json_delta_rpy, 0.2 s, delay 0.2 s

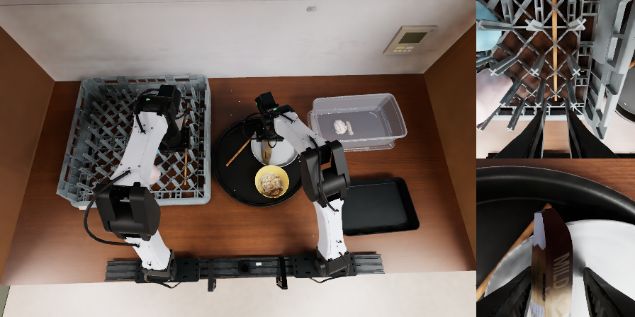R 468 -103 22, 22 -1 -98, -1 -100 1, 50. L 362 209 158, -1 0 -100, 1 -100 0, 23. Camera 34 29 919, 36 -1 -93, -3 -100 0

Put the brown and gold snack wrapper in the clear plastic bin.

{"right": {"position": {"x": 1.1, "y": 0.7, "z": 1.9}, "rotation": {"roll": 0.0, "pitch": -0.4, "yaw": -0.3}, "grip": 0.00}, "left": {"grip": 0.25}}
